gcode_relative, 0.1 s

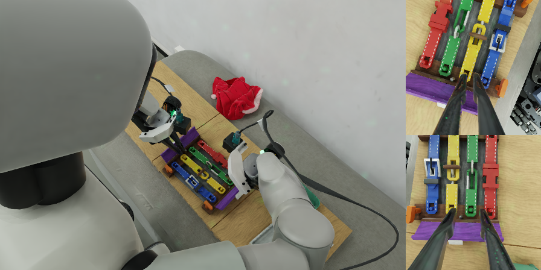R 294 -59 122, -1 60 -80, 100 0 -1, 27. L 254 75 114, 17 -55 -82, -95 -31 1, 9. Camera 22 -224 755, 40 38 -84, 69 -73 0

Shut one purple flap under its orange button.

T1 G91 G1 X0.0 Y0.0 Z0.0 A0.0 B0.0 C0.0 S28.0
T2 G91 G1 X-5.0 Y-0.3 Z-0.4 A0.5 B0.1 C2.6 S5.6
